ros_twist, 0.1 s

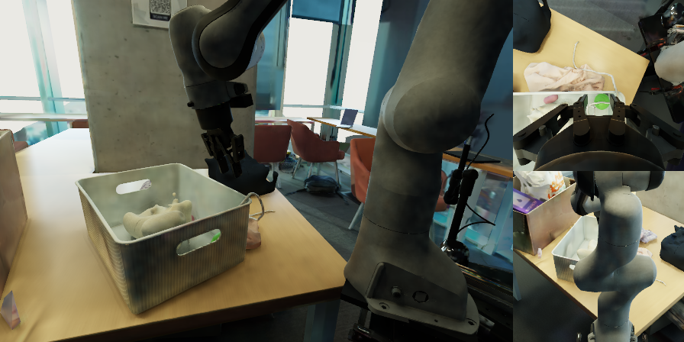R 363 6 225, -17 -23 -96, -94 33 9, 45. Camera 17 513 415, 45 -84 -30, -87 -49 5

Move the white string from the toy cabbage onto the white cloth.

twist: {linear: {x: -0.029, y: -0.004, z: 0.004}, angular: {x: -0.02, y: 0.04, z: -0.01}}
gripper: {position: 0.045}
